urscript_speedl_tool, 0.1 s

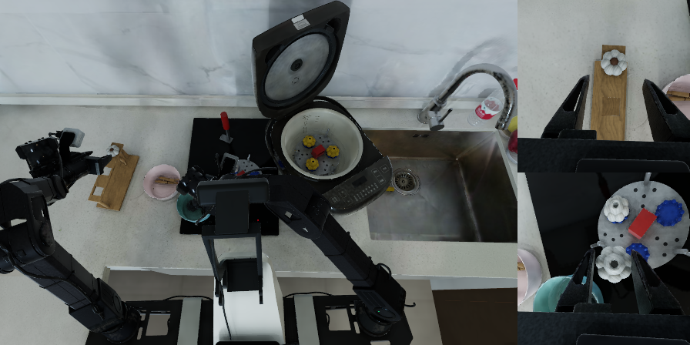R -109 817 316, 1 80 60, 95 18 -26, 38. L -473 752 373, 11 69 72, 99 0 -14, 56. Camera 1116, -1 92 39, 100 1 0

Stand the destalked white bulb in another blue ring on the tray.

speedl(in_tool([-0.001, 0.066, 0.013, -0.22, 0.30, -0.47]), a=5) # right
rq_move(255) # right
speedl(in_tool([0.000, 0.000, 0.000, 0.00, 0.00, 0.00]), a=5) # left
rq_move(116) # left
